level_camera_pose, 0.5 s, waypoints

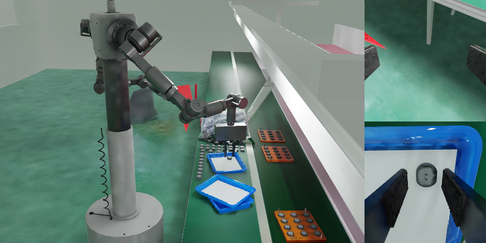R 259 826 1740, 1 100 0, 99 -1 11, 36. L -86 782 2608, 67 65 36, 48 0 -88, 94. Base. Camera 861, 0 34 94, 100 0 0
R565706685501600500599499511036 L479696902567565536548500412094 B500500500

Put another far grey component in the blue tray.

R565702686501600500599499511034 L479695902567565536548500412093
